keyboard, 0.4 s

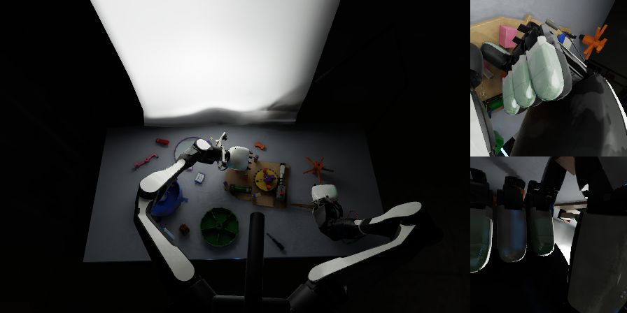R 327 1180 324, -45 89 6, -22 -5 -97, 16, tips 44 91 63, 48 52 71, 19 76 -1, 32 72 -13, 47 73 -29. L -1 1185 513, -1 100 0, 100 1 -5, 0, tips 16 -83 62, 20 -60 66, 9 -76 -4, 27 -74 -14, 44 -77 -30. Camera 1209, 0 91 42, 100 0 0

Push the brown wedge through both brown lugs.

R> a4 f2 s1 x16
